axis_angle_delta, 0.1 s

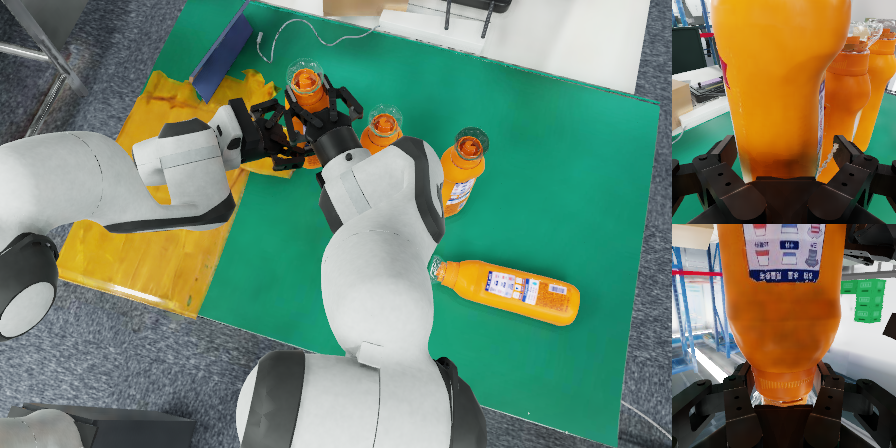R 690 -94 350, 79 61 0, -61 79 -1, 50. L 685 -91 213, 57 -77 -29, -80 -60 1, 85. Camera 169 -266 1223, 32 7 -95, 23 -97 0

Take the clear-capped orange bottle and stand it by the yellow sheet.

right position: -0.1 0.0 0.0; rotation: 0.74 0.47 0.49 0.1; gripper: 1.0
left position: 0.7 -0.5 -0.5; rotation: 0.65 0.53 0.55 1.8; gripper: 8.5
